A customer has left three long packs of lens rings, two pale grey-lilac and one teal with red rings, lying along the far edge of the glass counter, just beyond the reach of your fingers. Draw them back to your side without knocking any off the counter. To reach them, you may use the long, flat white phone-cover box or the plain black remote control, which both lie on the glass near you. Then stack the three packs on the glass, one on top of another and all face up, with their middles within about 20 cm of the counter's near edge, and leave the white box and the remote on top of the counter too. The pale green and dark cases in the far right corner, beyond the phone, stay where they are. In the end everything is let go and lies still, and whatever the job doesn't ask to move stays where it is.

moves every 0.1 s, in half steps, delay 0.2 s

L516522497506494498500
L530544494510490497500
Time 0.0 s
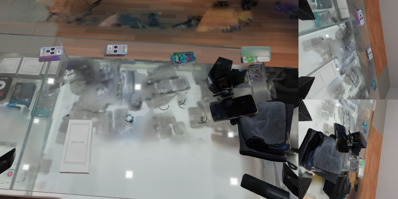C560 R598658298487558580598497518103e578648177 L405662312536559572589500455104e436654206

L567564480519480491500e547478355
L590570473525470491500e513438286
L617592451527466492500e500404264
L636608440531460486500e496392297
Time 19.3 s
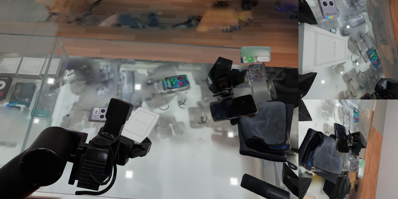C560 R598658298487558580598497518103e578648177 L491674322523580555592500462092e409632249

L565462588498492500490
L584466607498492500490
L589472616498492500490
L589480618498492502490
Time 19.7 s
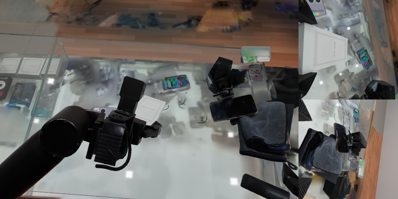C560 R598658298487558580598497518103e578648177 L500670336520581555594500466092e421630260

L589480618498492502490
L588484611496492502490
L586488609496492500490
L565506584498494502490
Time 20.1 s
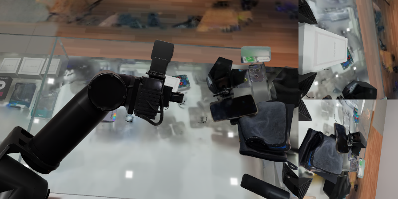C560 R598658298487558580598497518103e578648177 L518669362515583553596499474092e446620276

L545520557
L522534527
L508538508
L495528486
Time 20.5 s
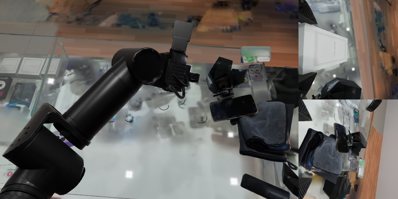C560 R598658298487558580598497518103e578648177 L526672372514584553597500475092e458611281

L490520469498500502490
L486512459496502500490e456518495
L483506453494502500490e450516497
L469506446496504504490
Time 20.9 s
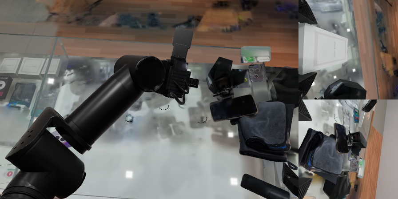C560 R598658298487558580598497518103e578648177 L526676367514584552597498476092e456614280

L472504436496504504490
L472506426496504502490
L473506422496504500490
L471508418498504500490
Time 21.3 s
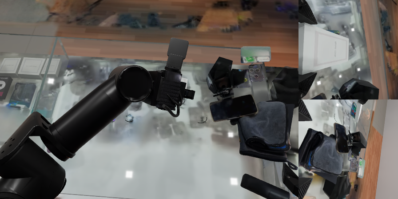C560 R598658298487558580598497518103e578648177 L520675355513586549596500474092e446620276

L469508416498504500490
L471508414498506500490
L469508416
L469506416500504500490
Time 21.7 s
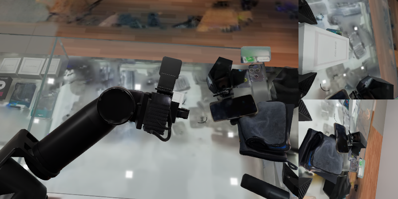C560 R598658298487558580598497518103e578648177 L514675337515586548596500470092e433628268

L469504414e438512464
L474500430498504500490e445500475
L477498445
L488500471
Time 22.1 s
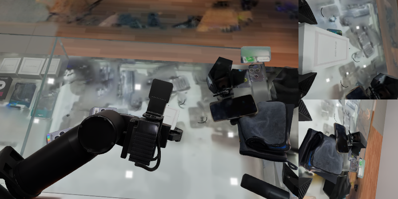C560 R598658298487558580598497518103e578648177 L508675322516586548595500468092e425631262

L497502488
hold
hold
hold
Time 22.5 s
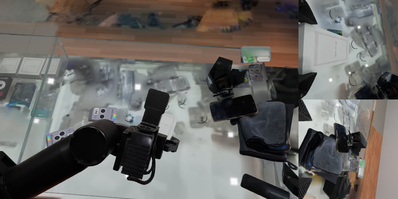C560 R598658298487558580598497518103e578648177 L507675319516587547595500468092e422631261

L502484500
L502468500
L510476497508504496490
L519492491514508493490e474490494
L532532466525516485490e456512459
L541556456537524482490
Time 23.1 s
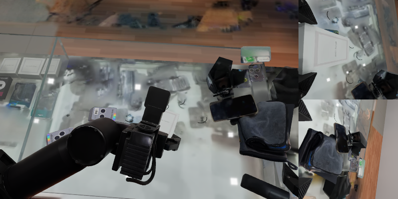C560 R598658298487558580598497518103e578648177 L510671318520584551594498466092e420632259

L548578431537528480490
L532558440521518487490
L532560436521518485490
L528532466523514485490
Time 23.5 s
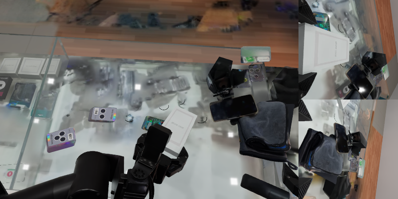C560 R598658298487558580598497518103e578648177 L519680312541561568587498450092e412636246

L532564436521520487490
L545554449535524480490
L532582442521520489490
L514582461508510496490e523530455
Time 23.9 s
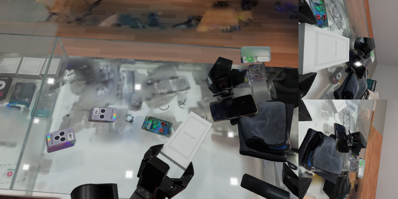C560 R598658298487558580598497518103e578648177 L527685305556539573579499439092e410640237

L507552486e522522469
L500542492
L502518498
L502506498
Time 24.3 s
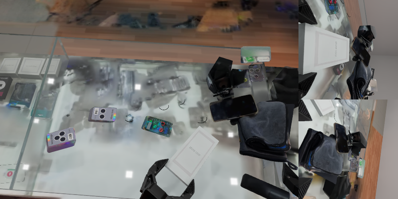C560 R598658298487558580598497518103e578648177 L528697300560536572577500436092e412644230

hold
hold
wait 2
L502500500500500500514
L502500500500500500512
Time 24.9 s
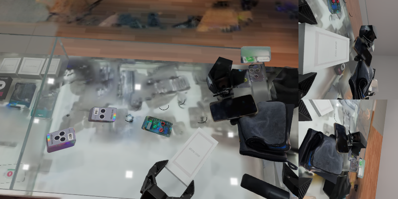C560 R598658298487558580598497518103e578648177 L529698300560536572577500436092e413644230

L500480500500500500510
L500462500500500500506
L492434508500502502500
L483420515500506504500
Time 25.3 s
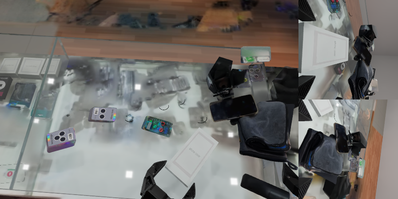C560 R598658298487558580598497518103e578648177 L529693300560537571577500436103e410642232

L456434539497516512500
L431464556493526522500e434430536
L397480584494532530500e429414542
L386484591492536532500
